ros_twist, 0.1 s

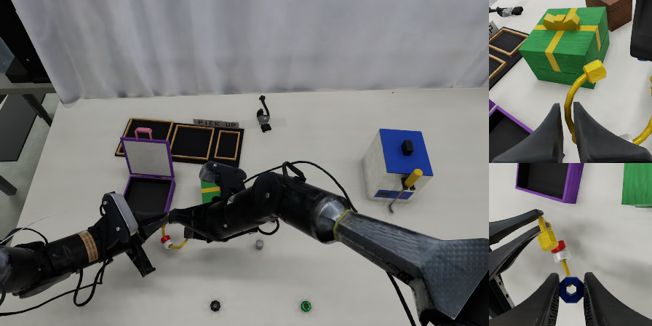R 292 117 102, 4 62 -78, 15 -78 -61, 17. L 319 191 82, 61 -63 -48, -78 -58 -23, 4. Camera 75 18 655, 56 3 -83, 5 -100 0

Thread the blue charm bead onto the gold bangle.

right_twist: {linear: {x: -0.001, y: 0.001, z: -0.005}, angular: {x: 0.00, y: 0.00, z: 0.00}}
right_gripper: {position: 0.003}
left_twist: {linear: {x: 0.000, y: 0.000, z: 0.000}, angular: {x: 0.00, y: 0.00, z: 0.00}}
left_gripper: {position: 0.000}
